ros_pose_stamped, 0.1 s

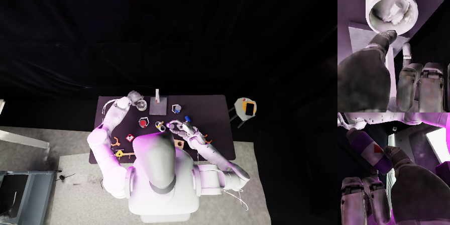R 331 -54 264, 13 99 -9, -91 8 -42, 28, tips -42 -78 194, -40 -121 199, -24 -81 96, -2 -80 90, 17 -88 80. L 613 190 90, 20 -17 -96, 88 -41 26, 20, tips -41 81 186, -40 114 191, -24 86 93, -4 87 86, 15 92 76. Camera 41 -14 1267, 36 -2 -93, -3 -100 2
right_pose: {position: {x: 0.3311, y: -0.0540, z: 0.2638}, orientation: {x: -0.595, y: 0.439, z: 0.325, w: 0.589}}
right_gripper: {position: 0.0282}
right_thumb: {thumb_x: -0.0416, thumb_y: -0.0782, thumb_z: 0.1940}
right_index: {index_x: -0.0398, index_y: -0.1210, index_z: 0.1992}
right_middle: {middle_x: -0.0236, middle_y: -0.0809, middle_z: 0.0962}
right_ring: {ring_x: -0.0019, ring_y: -0.0803, ring_z: 0.0895}
right_little: {little_x: 0.0170, little_y: -0.0877, little_z: 0.0803}
left_pose: {position: {x: 0.6134, y: 0.1902, z: 0.0903}, orientation: {x: 0.838, y: 0.529, z: 0.041, w: 0.127}}
left_gripper: {position: 0.0201}
left_thumb: {thumb_x: -0.0409, thumb_y: 0.0807, thumb_z: 0.1860}
left_index: {index_x: -0.0396, index_y: 0.1142, index_z: 0.1906}
left_middle: {middle_x: -0.0241, middle_y: 0.0865, middle_z: 0.0931}
left_ring: {ring_x: -0.0045, ring_y: 0.0866, ring_z: 0.0861}
left_little: {little_x: 0.0146, little_y: 0.0918, little_z: 0.0759}

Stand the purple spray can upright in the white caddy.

right_pose: {position: {x: 0.3463, y: -0.0645, z: 0.2596}, orientation: {x: -0.537, y: 0.459, z: 0.367, w: 0.605}}
right_gripper: {position: 0.0000}
right_thumb: {thumb_x: -0.0417, thumb_y: -0.0781, thumb_z: 0.1941}
right_index: {index_x: -0.0397, index_y: -0.1209, index_z: 0.1992}
left_pose: {position: {x: 0.5957, y: 0.1737, z: 0.1115}, orientation: {x: 0.827, y: 0.535, z: 0.003, w: 0.175}}
left_gripper: {position: 0.0515}
left_thumb: {thumb_x: -0.0461, thumb_y: 0.0690, thumb_z: 0.1886}
left_index: {index_x: -0.0457, index_y: 0.1313, index_z: 0.1944}
